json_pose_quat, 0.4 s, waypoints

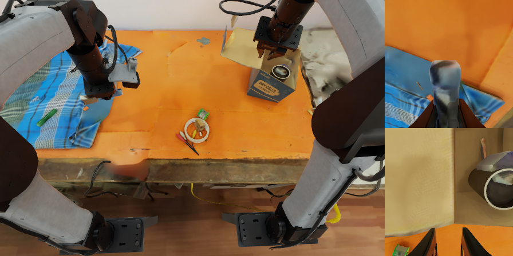R 449 -225 197, 23 -7 -97, -36 -93 -2, 23. L 373 237 128, 9 15 -98, -96 -26 -12, 18. Camera 57 3 567, 41 -3 -91, -4 -100 2
{"right": {"position": [0.449, -0.225, 0.197], "rotation": [0.013, 0.975, -0.183, 0.122], "gripper": 0.023}, "left": {"position": [0.373, 0.237, 0.128], "rotation": [0.088, -0.794, 0.601, 0.013], "gripper": 0.018}}

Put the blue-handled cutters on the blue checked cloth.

{"right": {"position": [0.380, -0.111, 0.172], "rotation": [0.009, 0.978, -0.203, 0.051]}, "left": {"position": [0.424, 0.359, 0.112], "rotation": [0.118, -0.879, 0.462, 0.024], "gripper": 0.000}}
